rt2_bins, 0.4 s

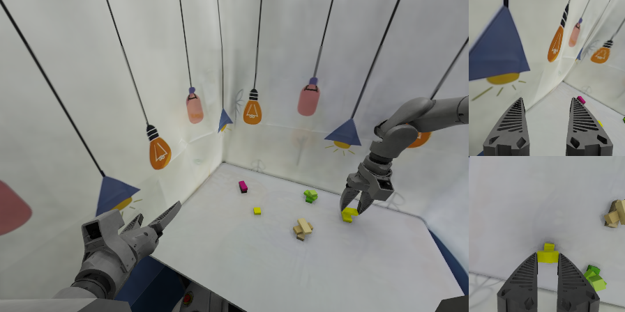R 309 -446 50, -1 0 -100, 25 97 0, 52. L 213 256 171, 93 -1 -38, 11 -95 30, 119. Base. Camera -117 24 588, 84 0 -55, -1 -100 -1

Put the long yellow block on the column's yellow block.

0 130 129 128 129 127 128 168 128 128 128 128 128 128 2 128 128 128
